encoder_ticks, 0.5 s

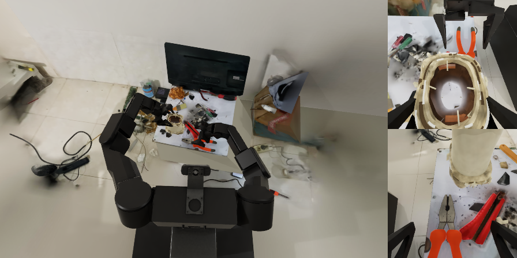R joints -36 15 36 -70 -36 54 45, 467 10 79, 12 76 -63, 99 -15 0, 99. L joints 65 -28 -59 46 28 -85 -8, 520 141 155, -10 -73 -67, -99 15 -1, 69. Camera -149 3 1249, 49 1 -87, 3 -100 1
1639,2216,2461,1253,1640,2664,2563,99,2786,1730,1377,2573,2363,1085,1953,69

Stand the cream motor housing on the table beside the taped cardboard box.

1580,2153,2441,1367,1678,2699,2424,100,2786,1730,1377,2573,2363,1085,1953,28
